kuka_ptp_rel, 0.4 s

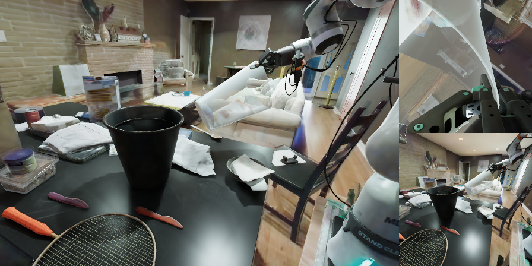R joints -30 5 -29 -113 72 100 -60, 501 -365 443, 79 46 -40, -1 66 75, 7. Camera 159 505 522, 52 -74 -41, -80 -59 6

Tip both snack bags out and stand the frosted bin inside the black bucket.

PTP_REL {A1 -1.01, A2 5.18, A3 0.80, A4 -15.91, A5 29.69, A6 -3.56, A7 -11.71}
GRIP(0.4)
